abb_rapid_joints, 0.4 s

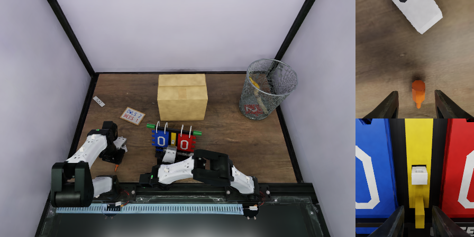R joints 86 128 81 -58 71 107, 185 41 78, 94 -16 -30, -18 -98 -2, 28. L joints -1 71 33 -57 -1 16, 146 314 33, -6 2 -100, -25 -97 0, 35. Camera -172 3 959, 52 1 -86, 0 -100 -1
T_ROB_R: MoveAbsJ [85.9,127.6,81.3,-58.4,71.4,107.2], vmax, fine, tool0;
T_ROB_R: g_MoveTo 27.8;
T_ROB_L: MoveAbsJ [-0.6,70.9,33.5,-56.5,-1.2,15.7], vmax, fine, tool0;
T_ROB_L: g_MoveTo 34.9;

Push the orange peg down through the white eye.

T_ROB_R: g_MoveTo 27.9;
T_ROB_L: MoveAbsJ [-0.4,71.6,31.6,-54.7,-1.0,16.2], vmax, fine, tool0;
T_ROB_L: g_MoveTo 34.6;
